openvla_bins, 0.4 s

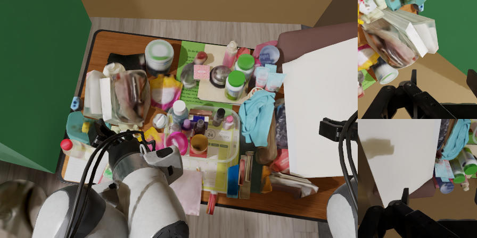R 354 8 667, 2 -20 98, -100 -2 2, 88. L -149 22 717, -40 -45 80, -73 -36 -57, 70. Camera 1034, 0 -29 -96

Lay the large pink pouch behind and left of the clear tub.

128 128 128 128 128 128 255 153 149 146 138 113 148 186
